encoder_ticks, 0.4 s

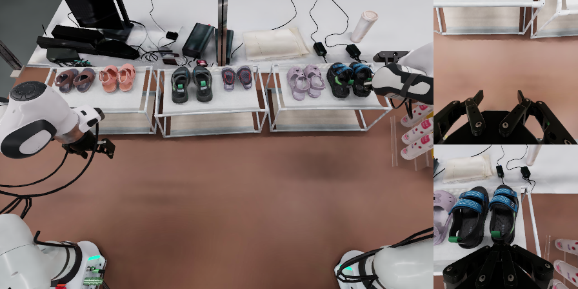R joints -10 16 1 -113 8 151 -16, 693 -615 220, 40 2 -92, 4 -100 0, 0. L joints -49 -40 32 -155 22 117 -35, 335 438 253, 0 0 -100, 4 -100 0, 83. Camera 6 6 1012, 46 2 -89, 3 -100 0
1938,2232,2062,759,2142,3771,1865,0,1486,1587,2411,285,2293,3375,1647,83

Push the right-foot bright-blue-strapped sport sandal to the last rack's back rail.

1936,2227,2063,754,2143,3771,1855,0,1486,1587,2411,285,2293,3375,1647,84
